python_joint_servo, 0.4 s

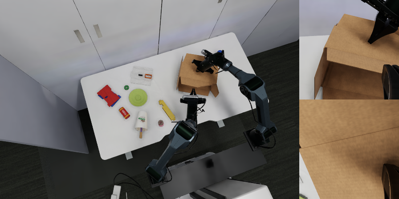R joints 13 134 -104 10 50 51, 493 -157 158, 19 19 -96, -67 -70 -26, 0. L joints -58 129 -55 -34 -59 0, 358 -63 205, 85 -46 -26, -40 -89 23, 0. Camera 48 321 1455, 26 -9 -96, -32 -95 0
right.servo_j([0.219, 2.337, -1.809, 0.180, 0.865, 0.898])
right.gripper.move(0.000)
left.servo_j([-1.015, 2.250, -0.958, -0.596, -1.035, 0.003])
left.gripper.move(0.000)

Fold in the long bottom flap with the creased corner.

right.servo_j([0.212, 2.348, -1.790, 0.181, 0.860, 0.887])
left.servo_j([-0.982, 2.311, -1.080, -0.592, -0.992, 0.016])
